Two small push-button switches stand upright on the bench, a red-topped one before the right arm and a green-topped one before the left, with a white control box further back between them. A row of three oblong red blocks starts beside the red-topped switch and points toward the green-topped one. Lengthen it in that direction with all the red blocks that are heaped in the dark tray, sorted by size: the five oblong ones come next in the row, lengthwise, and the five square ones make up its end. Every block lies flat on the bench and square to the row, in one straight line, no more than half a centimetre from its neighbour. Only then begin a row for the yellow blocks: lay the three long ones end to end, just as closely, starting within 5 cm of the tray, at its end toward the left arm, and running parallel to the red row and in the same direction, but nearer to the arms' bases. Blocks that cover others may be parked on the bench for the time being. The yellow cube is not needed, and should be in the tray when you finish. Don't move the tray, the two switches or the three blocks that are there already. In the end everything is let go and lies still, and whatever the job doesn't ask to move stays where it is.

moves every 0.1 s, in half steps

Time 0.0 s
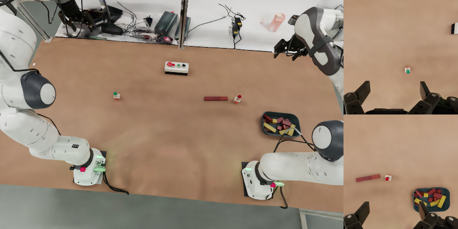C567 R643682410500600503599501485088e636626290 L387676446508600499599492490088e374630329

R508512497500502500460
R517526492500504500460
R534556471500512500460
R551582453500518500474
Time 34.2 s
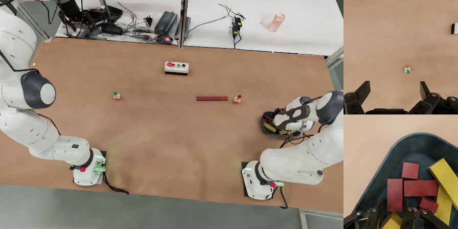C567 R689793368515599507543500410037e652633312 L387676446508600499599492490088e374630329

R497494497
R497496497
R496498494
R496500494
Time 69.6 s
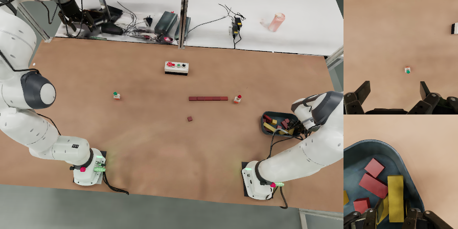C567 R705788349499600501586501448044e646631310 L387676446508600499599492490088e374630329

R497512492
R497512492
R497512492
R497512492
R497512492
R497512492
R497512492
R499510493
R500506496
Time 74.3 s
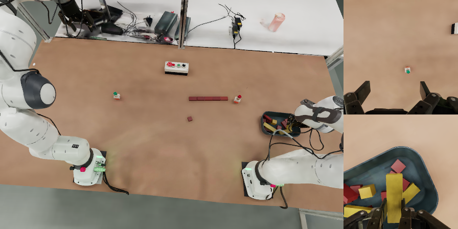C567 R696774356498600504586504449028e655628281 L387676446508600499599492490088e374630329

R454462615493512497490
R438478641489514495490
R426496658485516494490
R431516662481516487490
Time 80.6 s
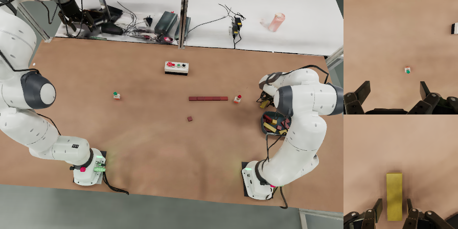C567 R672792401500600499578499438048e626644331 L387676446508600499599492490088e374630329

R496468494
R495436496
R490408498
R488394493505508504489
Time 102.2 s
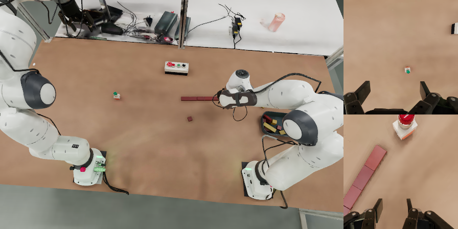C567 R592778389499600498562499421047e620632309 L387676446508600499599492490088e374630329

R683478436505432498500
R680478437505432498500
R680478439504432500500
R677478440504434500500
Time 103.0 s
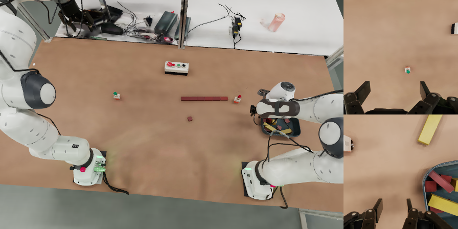C567 R646777370500600498597500477047e642626291 L387676446508600499599492490088e374630329

R677476445504446500500e546500426
R672478447504452500500e534500436
R671478448503456499500
R650480457501466498500
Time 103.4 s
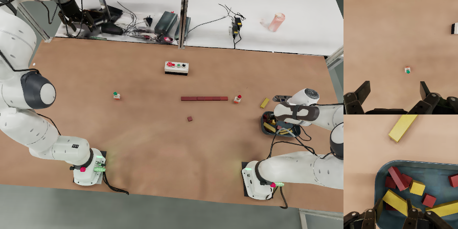C567 R671776361498600500600502501047e647626283 L387676446508600499599492490088e374630329

R630480463499474497500
R604480476500484496500
R590478483498490495500
R572478490498494495500
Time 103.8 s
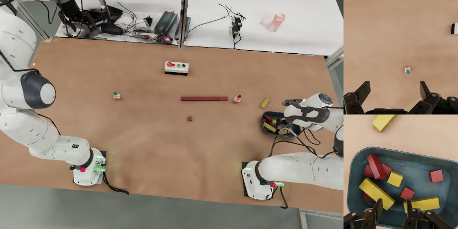C567 R683776356498600501600502509047e650627281 L387676446508600499599492490088e374630329

R562480494498496495500
R549480498496498494500
R542482499496498494500
R539482502495498496500
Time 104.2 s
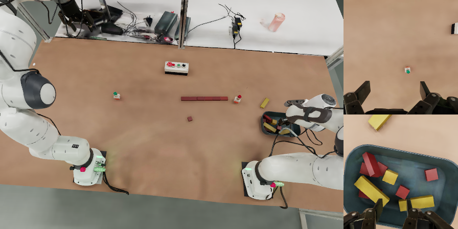C567 R685775356498600501599502510047e650627281 L387676446508600499599492490088e374630329

R537482501495500496500
R537482501495500496500
R537484501
R532486501
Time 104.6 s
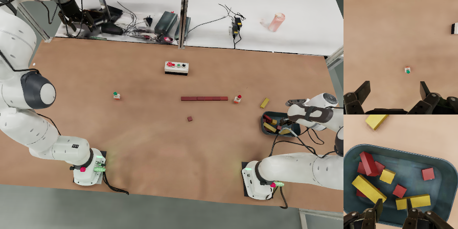C567 R688774356499600500599501510047e650627280 L387676446508600499599492490088e374630329

R522490501
R511496500
hold
hold
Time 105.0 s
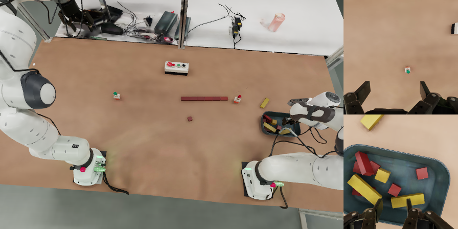C567 R690773356500600499599500510047e650627280 L387676446508600499599492490088e374630329

R496502498
R496502500
R496502500
R496502500
R496502500
R496502500
R496502500
R496502500
R496502500
R496502500
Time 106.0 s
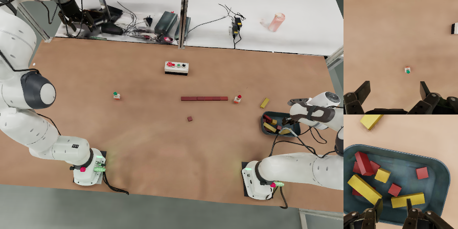C567 R690773356500600499600500510047e650627280 L387676446508600499599492490088e374630329

hold
hold
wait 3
Re498500499
R504498502e493498501
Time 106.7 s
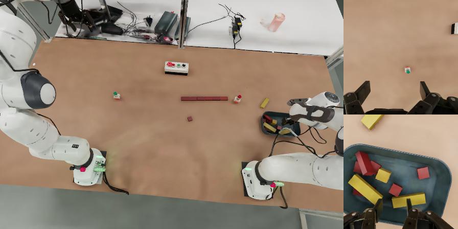C567 R689773356500600499599500510047e650627280 L387676446508600499599492490088e374630329

R505494504503500499500e485498504
R507492503e474496508
R507492503e468496514
R506496501e464496521
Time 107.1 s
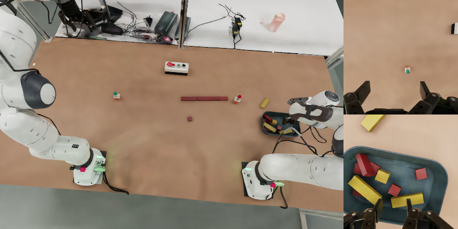C567 R690771357502600500599498510047e647626281 L387676446508600499599492490088e374630329

R503504499e466496529
R502512496e469498536
R500518496e475500542
R500524496e483500543
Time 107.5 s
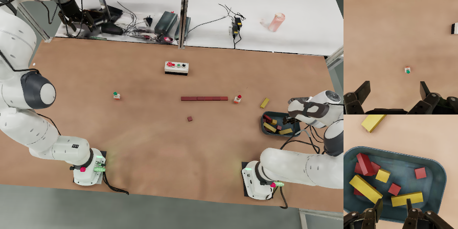C567 R690770356502600500600498510047e641626283 L387676446508600499599492490088e374630329

R499524497e491502540
R500524500e501502533
R498520504e506502527
R499516506502500505500
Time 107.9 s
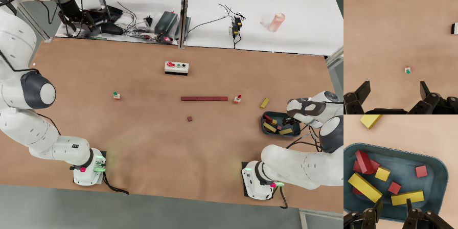C567 R690771355502600498600498510047e639626285 L387676446508600499599492490088e374630329

R499514508504498506500
R499514508504498506500
R499514508504498506500
R499514506
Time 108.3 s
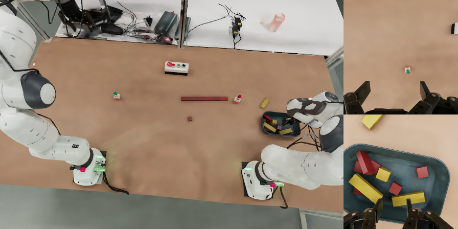C567 R689772355501600500599499510047e640626286 L387676446508600499599492490088e374630329

R502510505
R502506505
R502500505
R502496505
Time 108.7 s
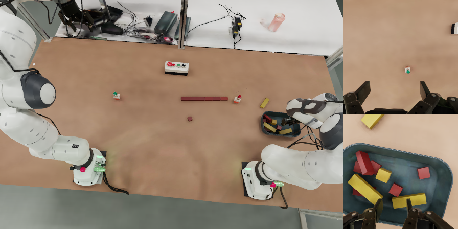C567 R689774355500600500599500510047e641626288 L387676446508600499599492490088e374630329

R502494505
R503496503
hold
hold
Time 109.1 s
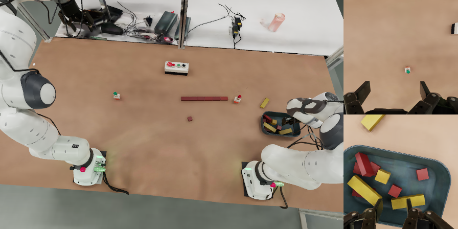C567 R690773356500600500599500511047e641626288 L387676446508600499599492490088e374630329

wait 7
R500504500
R501510503
R503514508
R505514509
R504518511
R503520512
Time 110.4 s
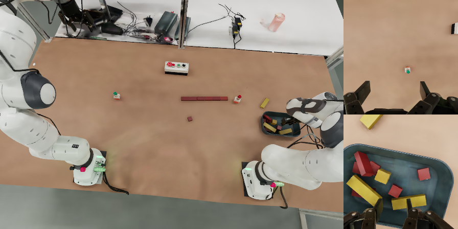C567 R690775356499600499599501510047e642626290 L387676446508600499599492490088e374630329

R503522512
R503522512
R503524512
R503522514
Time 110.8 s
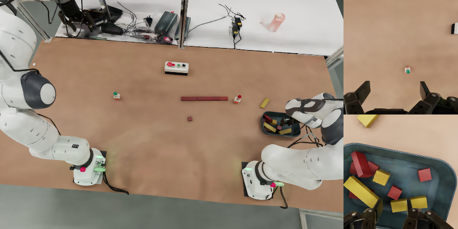C567 R690778356499600499599501510047e644627292 L387676446508600499599492490088e374630329

R503522514
R501522513
R501522513
R501522513
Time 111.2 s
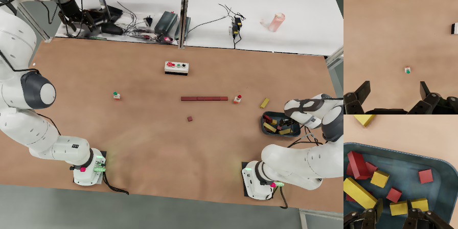C567 R690781356499600499599501510047e646627295 L387676446508600499599492490088e374630329

R501522512
R501522512
R500522511
R500522511
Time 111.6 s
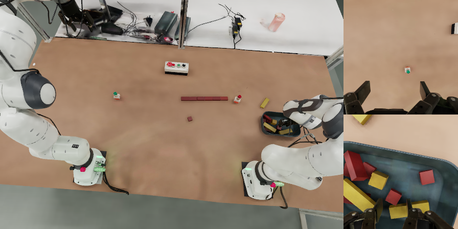C567 R690783356499600499599501510047e648628298 L387676446508600499599492490088e374630329

R500522511
R500522511
R500522511
R501522512
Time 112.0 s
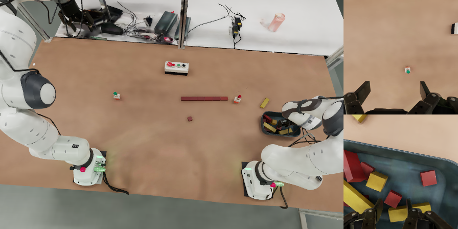C567 R690786356499600499599501510047e649629300 L387676446508600499599492490088e374630329

R501522513
R501522513
R500522511
R500522511
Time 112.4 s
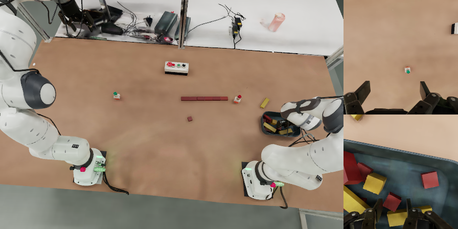C567 R690789357499600498599501510047e651630303 L387676446508600499599492490088e374630329

R500522511
R500520511
R500520511
R500520511
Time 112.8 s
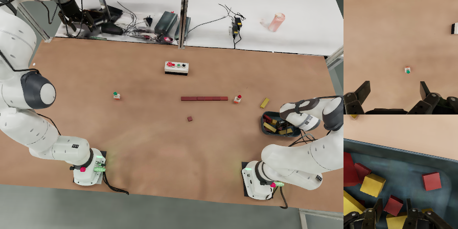C567 R690791357499600498599501510047e653631305 L387676446508600499599492490088e374630329

R498512505
R495506502
R494500504
R496498505
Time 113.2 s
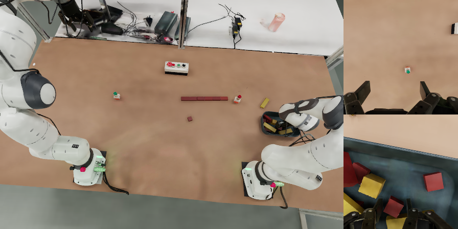C567 R690793356498600498599502510047e654632306 L387676446508600499599492490088e374630329

R496498505
R496498505
R496498505
R496498505
R495498502
R494500499
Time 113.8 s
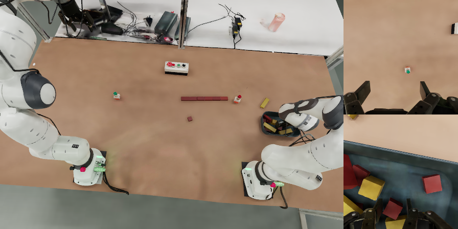C567 R690792358499600500599501510047e653632306 L387676446508600499599492490088e374630329

R493500495
R493500495
R495498498
R498496499
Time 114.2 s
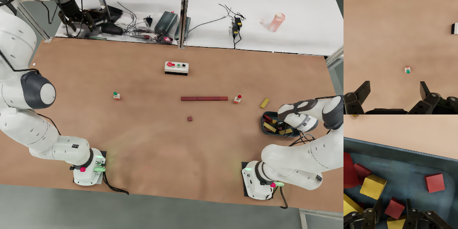C567 R689793357500600500599500511047e653632306 L387676446508600499599492490088e374630329

R500496500
R502496501
R502496501
R502496501
R502496501
R502496501
R502496501
R502496501
R502496501
R502496501
R502496501
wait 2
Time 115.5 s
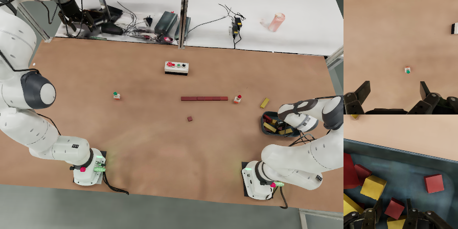C567 R689792357500600500599500511047e653631306 L387676446508600499599492490088e374630329

hold
hold
hold
R499500497498498499460
R497500497498498499460
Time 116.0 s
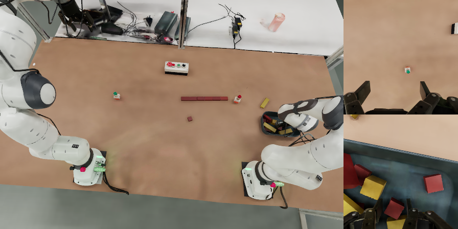C567 R689792357500600500599500511039e653631306 L387676446508600499599492490088e374630329

R499500497498498499460
R499500497500500500468
R500500496500500500469
R500500496500500500469
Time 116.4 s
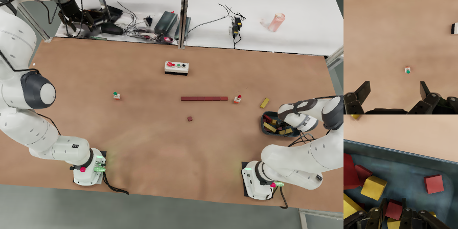C567 R689792357500600500599500511031e653631306 L387676446508600499599492490088e374630329

R500500496
R500500496
hold
hold
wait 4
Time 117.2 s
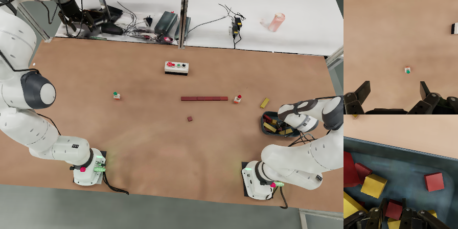C567 R689792357500600500599500510031e653631306 L387676446508600499599492490088e374630329

hold
hold
hold
hold
hold
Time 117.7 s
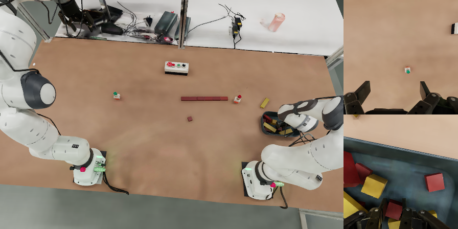C567 R689792357500600500599500511031e652631305 L387676446508600499599492490088e374630329

hold
R498484499
R496468494
R496430494
R494396493
R480382496
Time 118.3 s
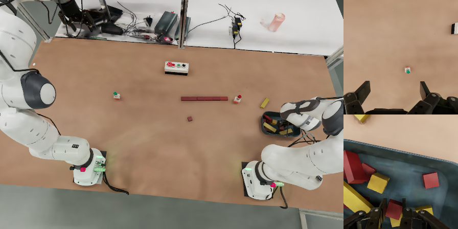C567 R689785357500600500599500512031e648629298 L387676446508600499599492490088e374630329

R465380500
R416410513
R373442525500504500490
R332474535
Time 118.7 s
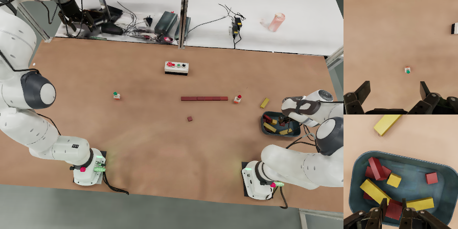C567 R680771359502600500599498511031e636626285 L387676446508600499599492490088e374630329

R306496539
R296506542500506504490
R296510542499508506490
R299510545501508507490
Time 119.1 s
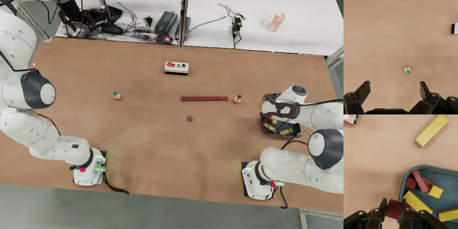C567 R651772364503600499599497511031e630626282 L387676446508600499599492490088e374630329

R301512546502508505490
R299514549503508508490
R294516556503508508490
R287522562501508512490
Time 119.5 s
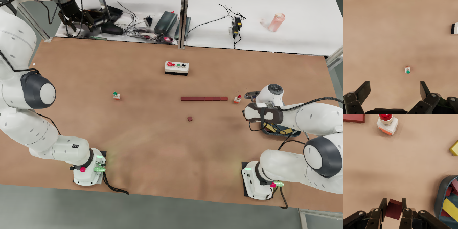C567 R626772368506600501599494509031e626626282 L387676446508600499599492490088e374630329

R279528565499508513490
R275532565496508514490
R275536565494508513490
R270538565494508515490
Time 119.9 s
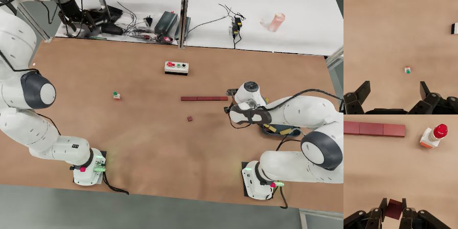C567 R598773374506600504600493506031e625627292 L387676446508600499599492490088e374630329

R269540563492508514490
R268542560492506514490
R271544554488506512490
R281552552487506510490
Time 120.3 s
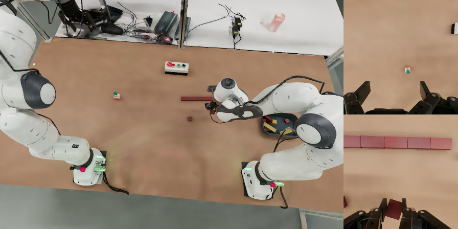C567 R568775381503600505600497505031e624632310 L387676446508600499599492490088e374630329

R289560552488508508490
R322572547489508506490
R350582539488506503490
R392592533488506501490
